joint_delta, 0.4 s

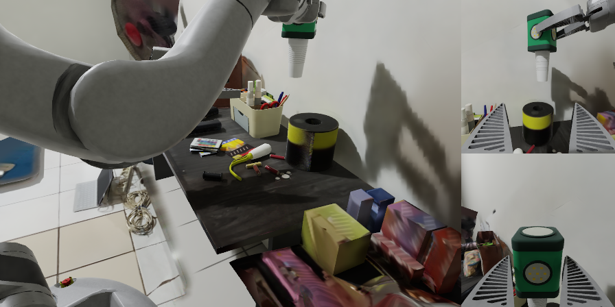R joints -26 -31 -9 -108 35 -46 14, 746 -111 434, 83 52 -22, 53 -85 1, 95. L joints 44 37 45 -106 -32 -4 17, 615 -10 257, 88 -46 -6, -47 -89 0, 118. Camera 70 -648 514, 57 67 -48, 76 -65 0

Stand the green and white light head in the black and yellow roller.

R496574446637424629430459 L500500500486499524513501
